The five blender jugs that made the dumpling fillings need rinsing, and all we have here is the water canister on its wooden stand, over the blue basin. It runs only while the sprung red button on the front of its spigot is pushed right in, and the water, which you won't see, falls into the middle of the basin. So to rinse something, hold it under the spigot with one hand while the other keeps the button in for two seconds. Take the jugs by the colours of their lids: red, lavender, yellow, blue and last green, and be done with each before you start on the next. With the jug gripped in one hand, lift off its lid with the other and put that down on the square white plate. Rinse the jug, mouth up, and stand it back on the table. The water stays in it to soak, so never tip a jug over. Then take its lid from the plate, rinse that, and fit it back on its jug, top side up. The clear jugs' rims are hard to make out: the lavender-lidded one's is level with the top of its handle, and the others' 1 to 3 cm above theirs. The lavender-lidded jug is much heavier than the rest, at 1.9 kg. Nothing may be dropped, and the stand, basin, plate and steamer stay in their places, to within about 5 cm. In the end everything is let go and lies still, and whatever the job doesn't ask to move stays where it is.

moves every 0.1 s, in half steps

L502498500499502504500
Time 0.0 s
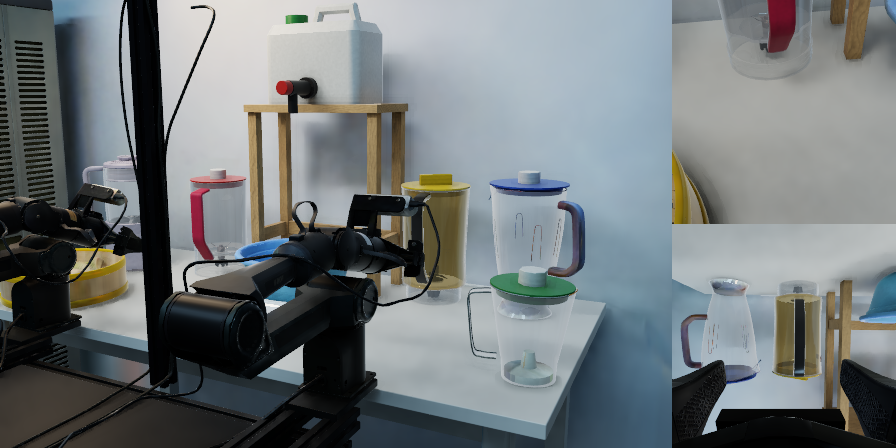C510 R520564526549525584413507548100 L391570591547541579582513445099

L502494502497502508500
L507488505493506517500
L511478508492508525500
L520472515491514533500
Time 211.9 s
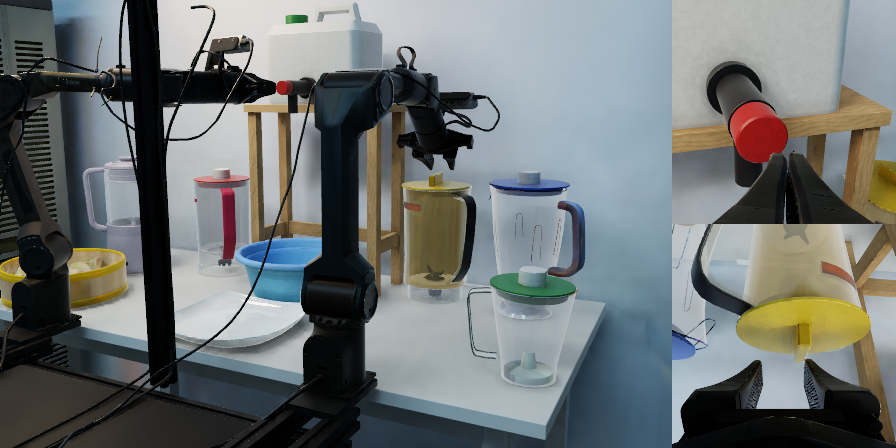C510 R550533591535563569409507540036 L469494590574503567567505426000

R531480442496500501500
R541484430494500501500
R528488448
R528494448496498499500
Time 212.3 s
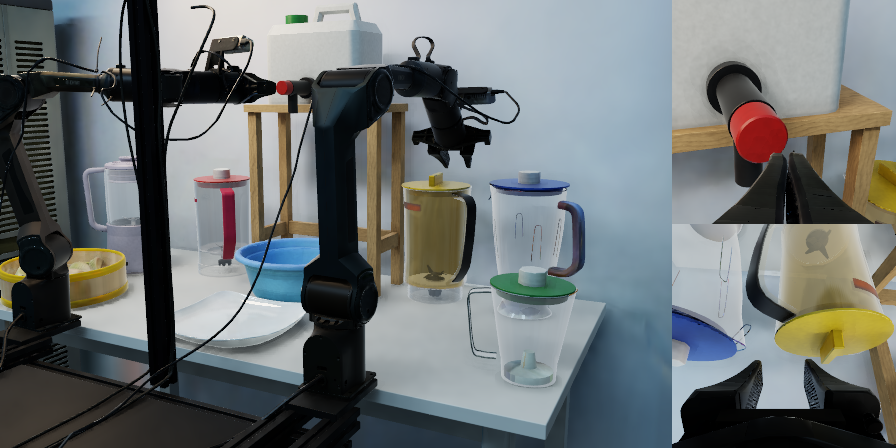C510 R557532581535566567409508540036 L469494590574503567567505426000

R534498441494498497500
R542500428494498497500
R528498448
R530500450496498497500
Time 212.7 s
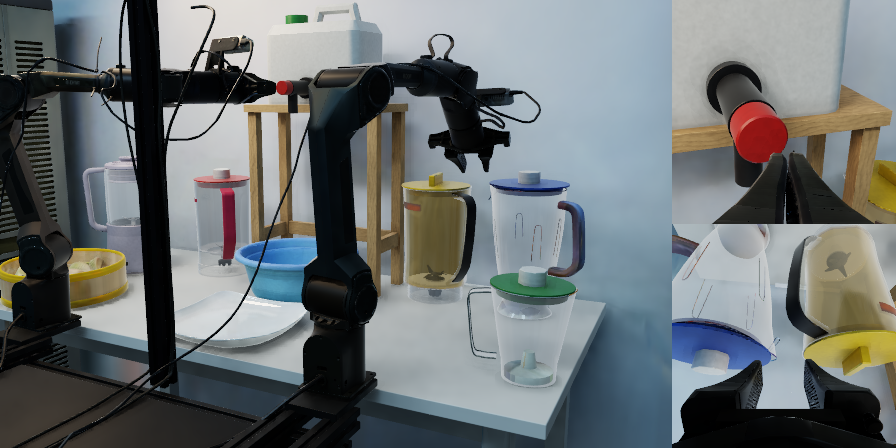C510 R563533571535568564408510539036 L469494590574503567567505426000

R535502445496498497500
R545506432495498495500
R530502450
R531506454499498496505
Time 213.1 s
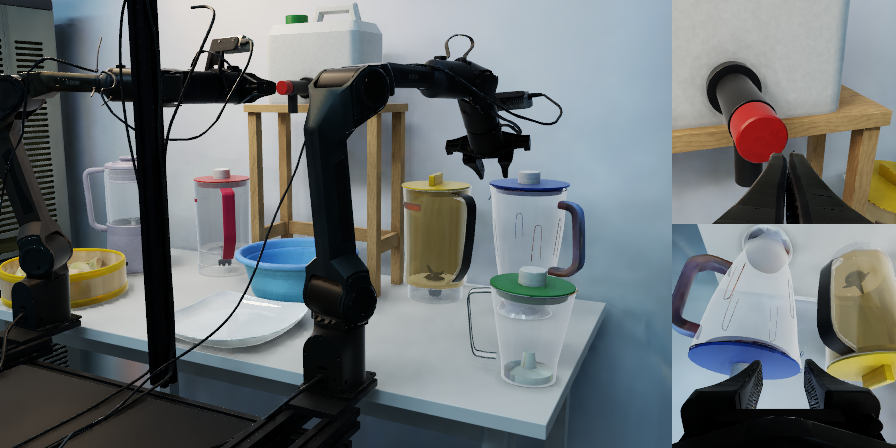C510 R570535562536570562408513538037 L469494590574503567567505426000

R540510452499498496505
R550516441497498495500
R537510459
R541522468
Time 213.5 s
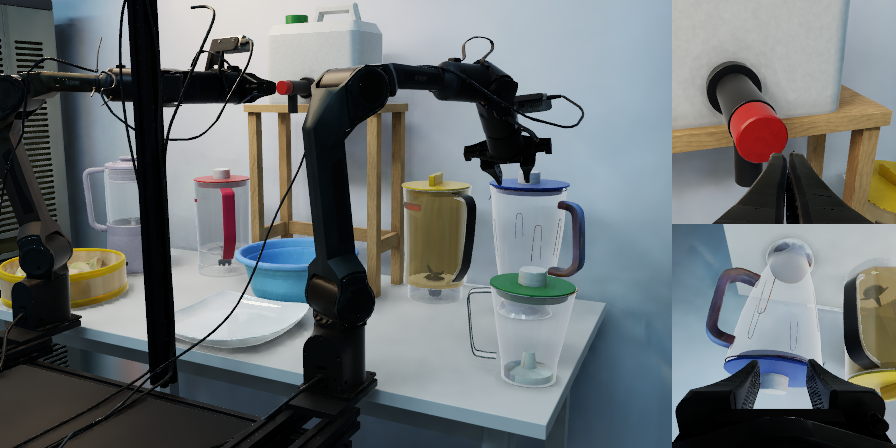C510 R577537553538569561409517537041 L469494590574503567567505426000

R551536472500500500500
R564544466500500498500
R548534477
R555532486505504497500
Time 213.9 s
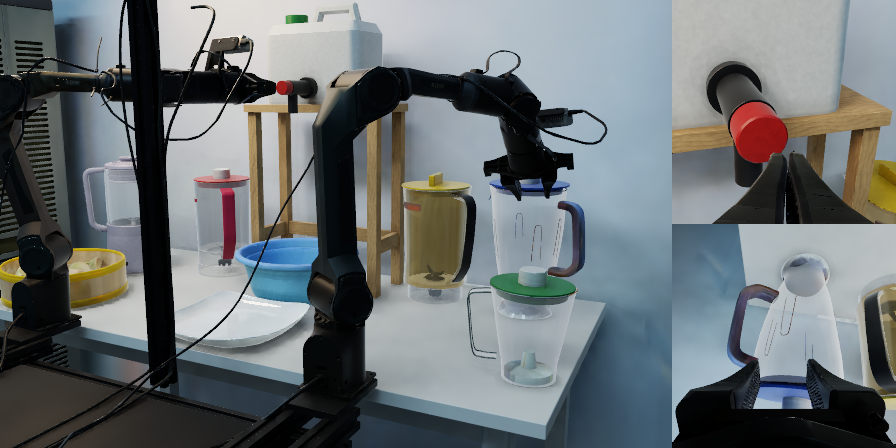C510 R584543548537570561408517536041 L469494590574503567567505426000

R562534494509506497500
R570538493510508500500
R560532493510508500500
R551524498510508500500
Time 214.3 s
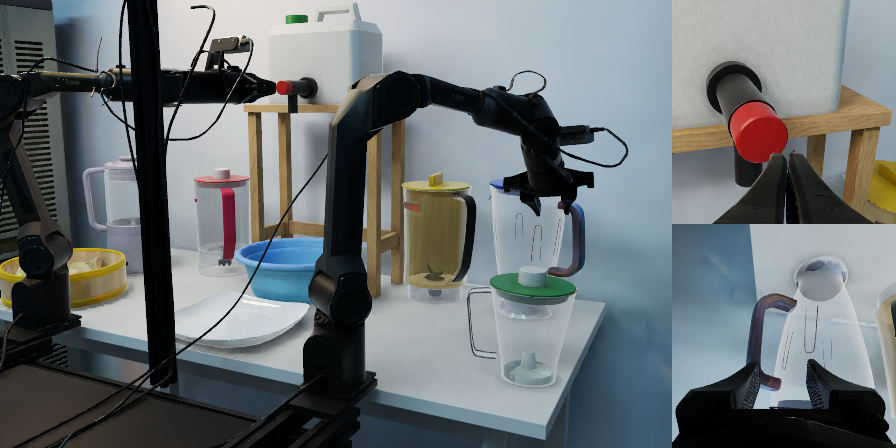C510 R593550547538568562409515539041 L469494590574503567567505426000

R546514503511508498500
R544514505511508498500
R542510505511508498500
R538504504509508497500
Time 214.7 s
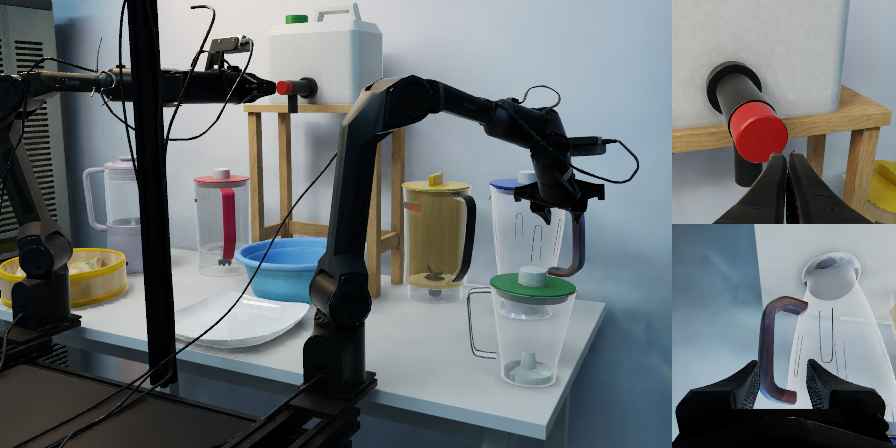C510 R597554548539566564410513542041 L469494590574503567567505426000

R532500503509506497500
R528498502507506497500
R528500500507506497500
R528500500507506497500
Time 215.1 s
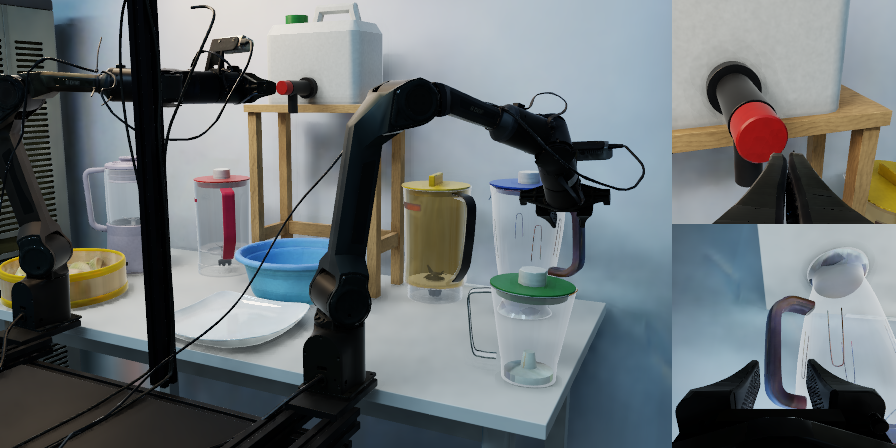C510 R600555548540565565411512543041 L469494590574503567567505426000

R528500500507506497500
R524496500507506497500
R518494501505506497500
R516492501505504497500
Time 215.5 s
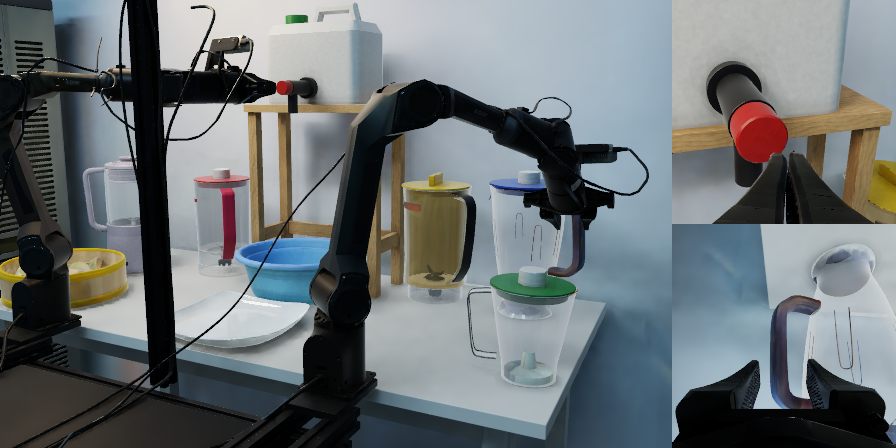C510 R602556549541564565411511545041 L469494590574503567567505426000

R514492500
R512492500
R512494500
R510494500
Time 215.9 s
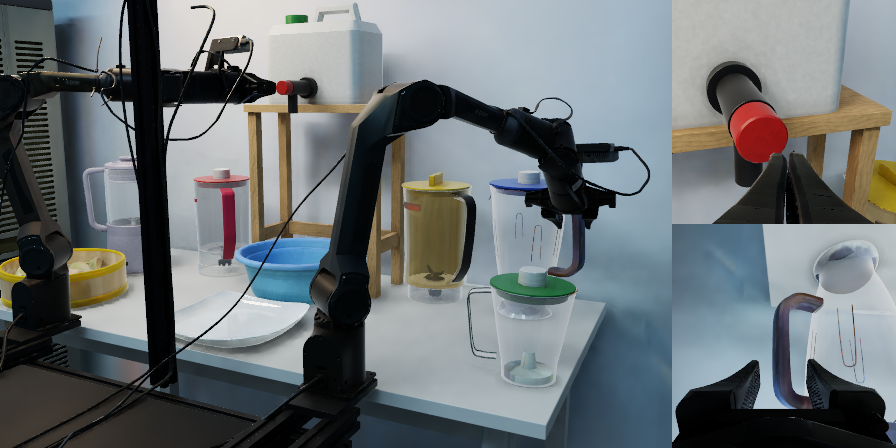C510 R603556549542563566412511545041 L469494590574503567567505426000

R508496499
R504498499
hold
hold
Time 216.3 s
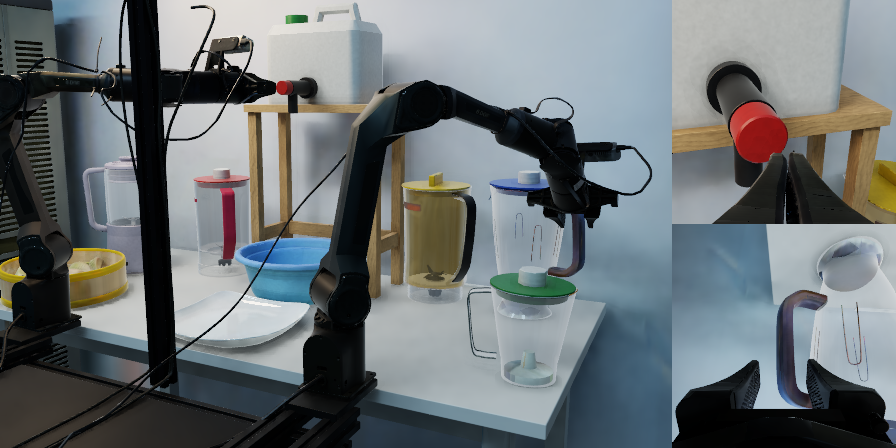C510 R604555549543562566412512546041 L469494590574503567567505426000

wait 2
R503504507
R506510511
R512520524
R515528535
R516530541
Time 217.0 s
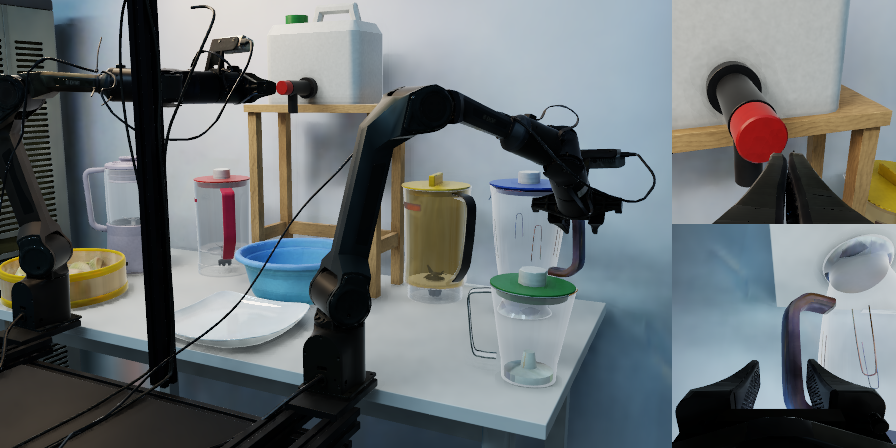C510 R607559551543562565413511547041 L469494590574503567567505426000

R514530543
R511522536
R508514530
R503506519500498500460
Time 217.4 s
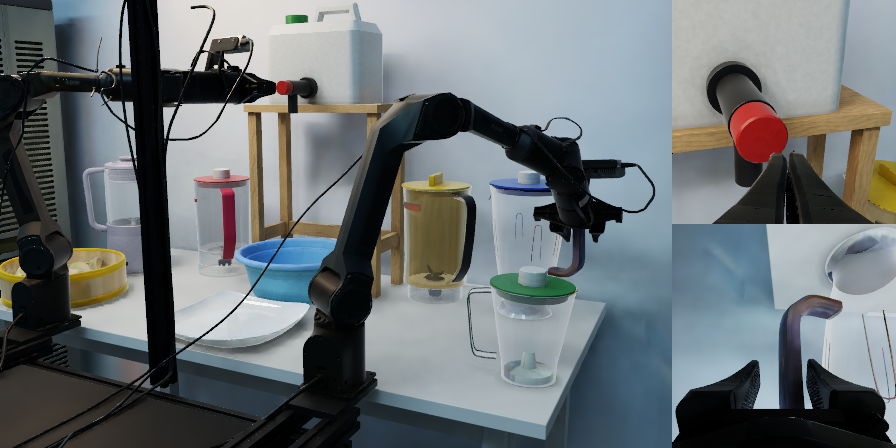C510 R609563555543563565412511547041 L469494590574503567567505426000

R500500512500498500460
R497498508500498500474
R493496507501500504483
R491496507501500504485
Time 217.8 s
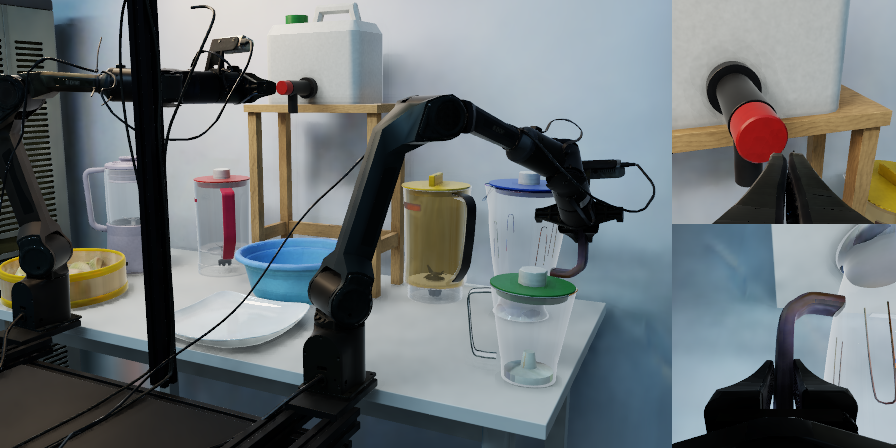C510 R610564556544562565412514546016 L469494590574503567567505426000

R489498506501498504485
R489498506501498504485
R491498505
R493498503
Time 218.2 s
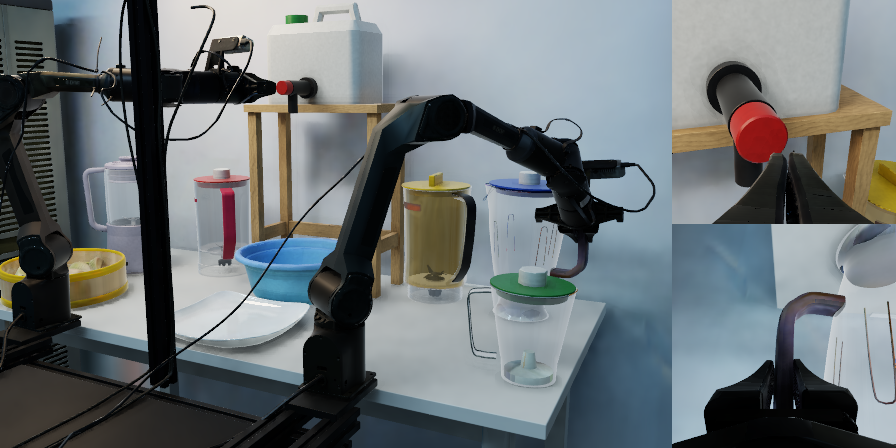C510 R610564556544563564413514547016 L469494590574503567567505426000

R493498503
R493498503
R493498503
R495498503
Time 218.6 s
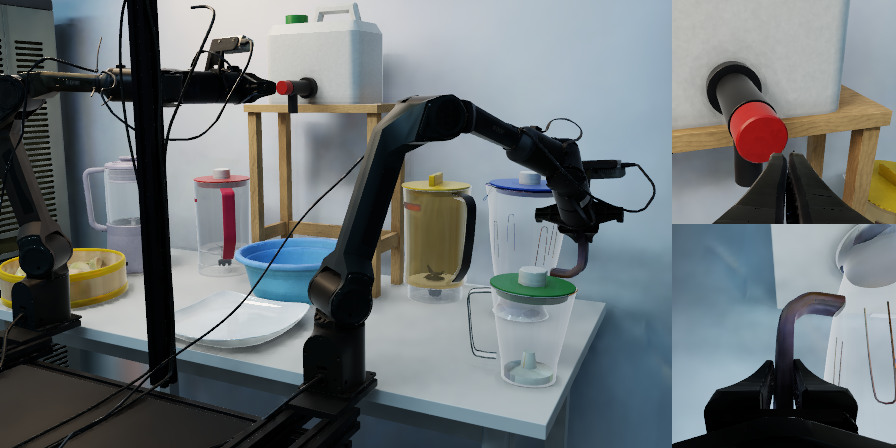C510 R610564556544563564413513547016 L469494590574503567567505426000

R495486503
R495476503502500500490
R500456502
R504438503505502497490
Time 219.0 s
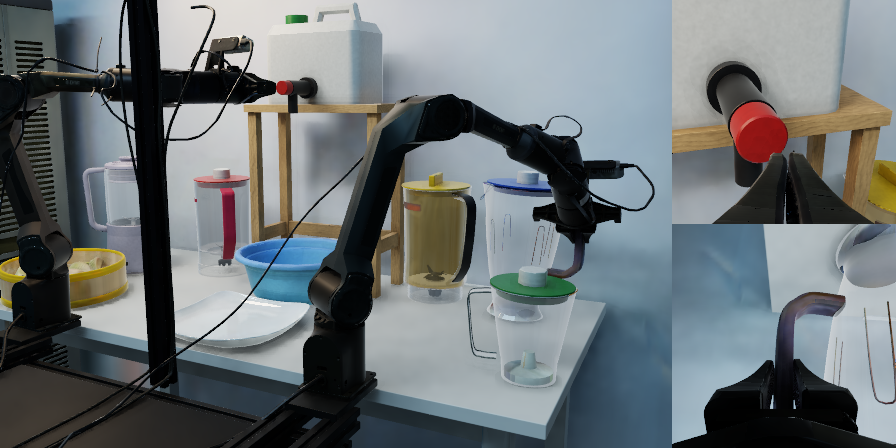C510 R608564556540566564411511545016 L469494590574503567567505426000

R506430503507504493490
R510424504509506491490
R515426504512508490490
R520428503512508488490
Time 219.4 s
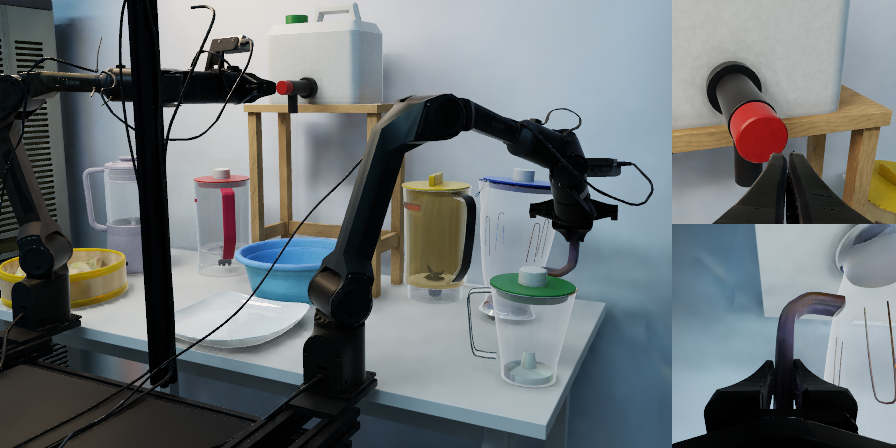C510 R606563556536568563410509542016 L469494590574503567567505426000

R521432505512510486490
R519434505512510488490
R519434505512510488490
R522434503514510486490
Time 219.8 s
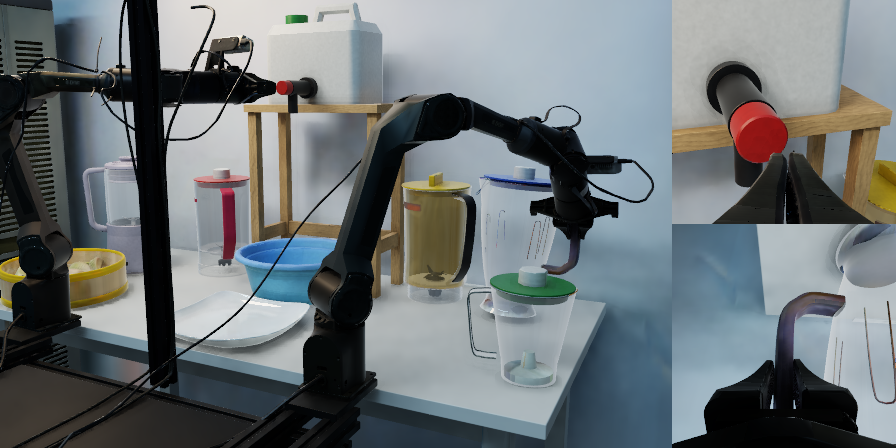C510 R606561556537567564410510543016 L469494590574503567567505426000

R517442505512508488490
R515460504509506491490
R512480502505504495490
R506496499
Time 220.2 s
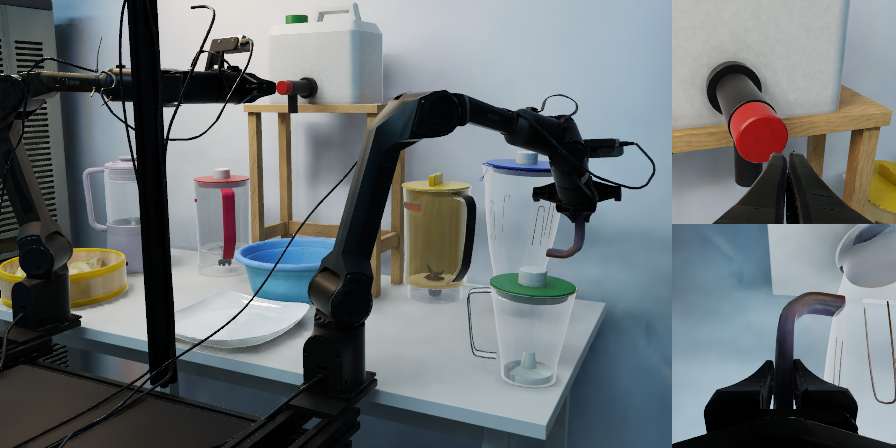C510 R608554557542563566412512545016 L469494590574503567567505426000

hold
hold
hold
R500504500
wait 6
R495498491498500498490
R493492483
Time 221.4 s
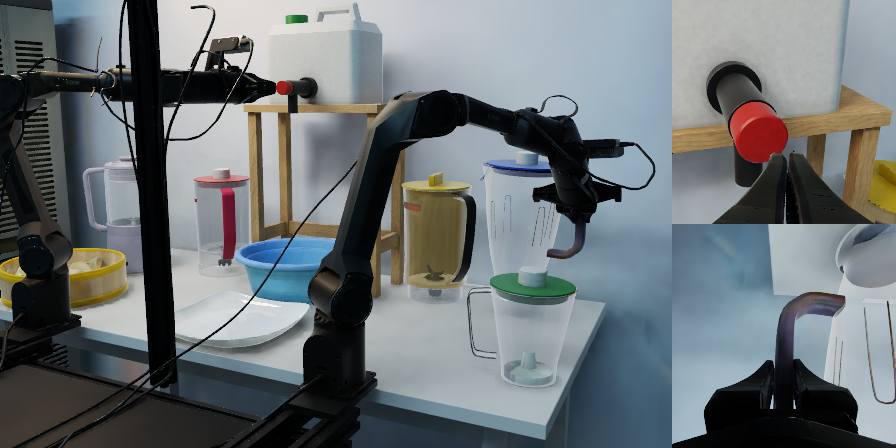C510 R608555557543563565412512546016 L469494590574503567567505426000

R484476461497500495490 L501496496502502498514
R476460444495502493490 L503494494504506499510
R466450432497504493490 L508488487507512497516
R457450428497506495490 L511484483511516498510
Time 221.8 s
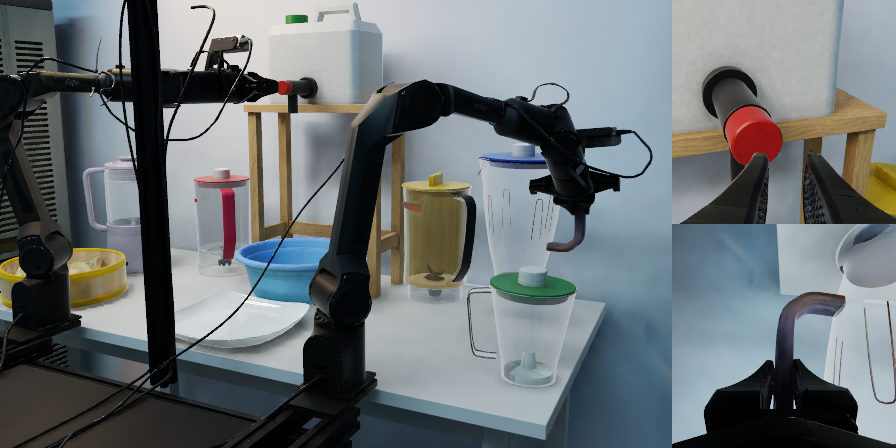C510 R605548549547561564414516548016 L469493589575501566565506425016

R452456432496506499490 L513484482511520496506
R443462438496508501490 L516482478511524496511
R438466446497510504490 L518482475511526498511
R433466449499512504490 L521480471512530498505
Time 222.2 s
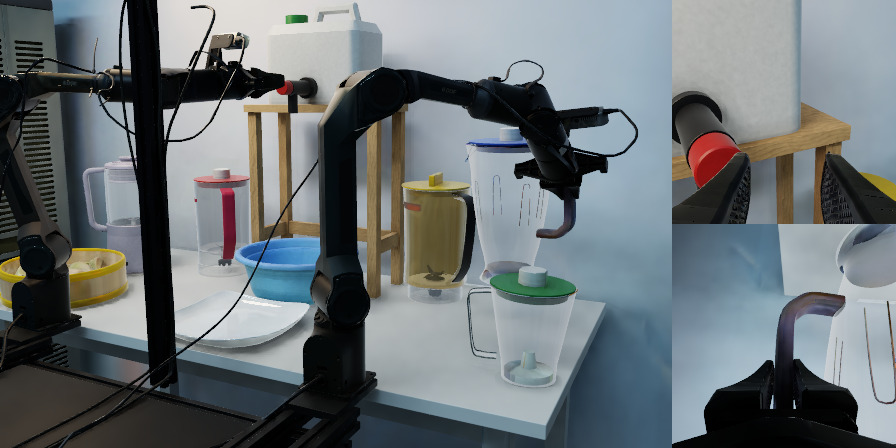C510 R596540540551561561416518552016 L472490586583496556556509418029

R453478464499508504490 L516486478508522499500
R449482474499508504490 L518490478506522501511
R440482480497510504490 L520492479502524502511
R426478480497512504490 L522488475500530502506
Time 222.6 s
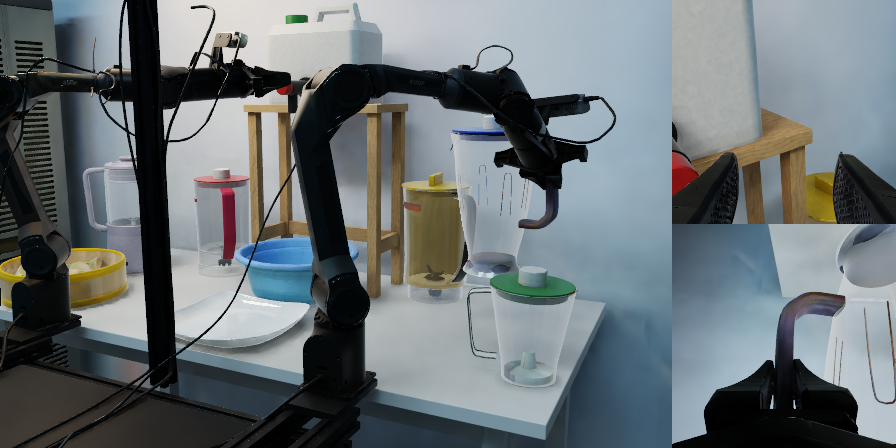C510 R586535535553561558419517556016 L476489582590495543544512411040

R447484488497508504490 L517488480500522502500
R443488499499506504490 L517490482497522504511
R438490508500506502490 L519494485493522505511
R427488513500508502490 L523496481489526508505
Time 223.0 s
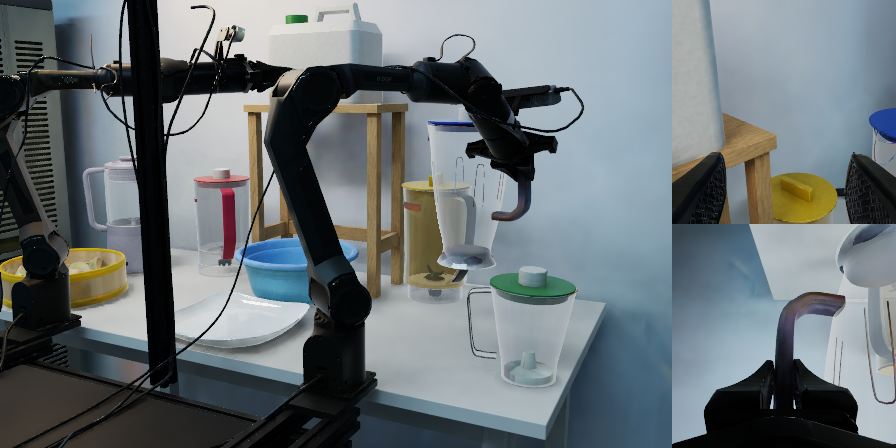C510 R574532536553562557420516558016 L478487579595498531532511406050

R450490508500508500490 L521500485491520507500
R456490511500506498490 L521504485491518509511
R451490519500502498490 L521506485490520511511
R441490525 L523506483488524512505
